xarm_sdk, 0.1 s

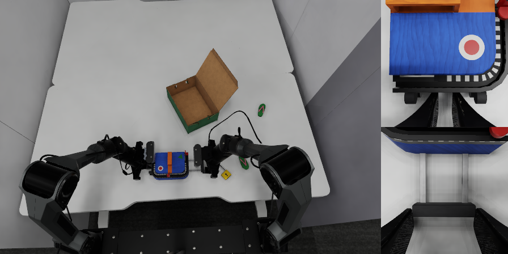R 263 -103 18, 1 34 -94, 100 -2 0, 58. L 267 122 25, -1 -37 -93, -100 3 0, 13. Camera -21 -36 939, 44 -2 -90, -5 -100 -1
right.set_servo_cartesian([263.4, -103.2, 18.1, 179.9, -19.7, 88.7])
right.set_gripper_position(494)
left.set_servo_cartesian([266.9, 121.6, 24.8, -179.7, -22.0, -92.0])
left.set_gripper_position(111)

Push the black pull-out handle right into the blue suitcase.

right.set_servo_cartesian([262.5, -73.3, 20.0, 179.4, -20.4, 88.4])
right.set_gripper_position(468)
left.set_servo_cartesian([264.8, 117.2, 25.6, -179.7, -22.0, -92.4])
left.set_gripper_position(100)
